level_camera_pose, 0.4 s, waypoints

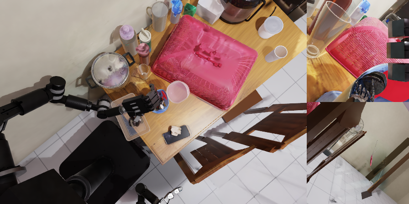R 182 1101 -403, 65 35 67, -71 -1 70, 114, tips -112 -40 144, -162 -174 130, -136 -195 131, -110 -214 123. L -22 1111 154, 20 78 60, 49 -60 63, 58, tips -111 60 135, -118 125 134, -95 145 134, -70 164 127. Camera 1286, 0 99 12, 100 0 0
R546775149565535567429499570114t500500500i500500500m500500500r500500500 L494778288520578560549440563058t500500500i500500500m500500500r500500500

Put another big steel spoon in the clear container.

Rr500501500 L497778289522573564542433561057i500501500m499501500
